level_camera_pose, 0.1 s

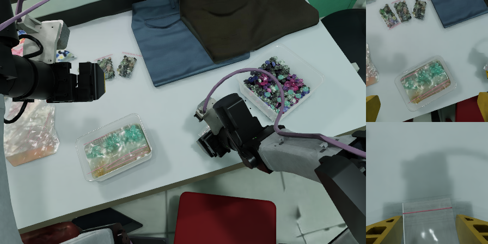R -13 711 305, -46 76 46, 73 3 69, 51. L -262 430 293, 4 88 47, 100 -2 -4, 94. Camera 745, -11 90 43, 99 12 0
R497678326454576546573503569051 L434608323504588547600498496094

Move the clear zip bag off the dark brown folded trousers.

R497679330454572552575500566046
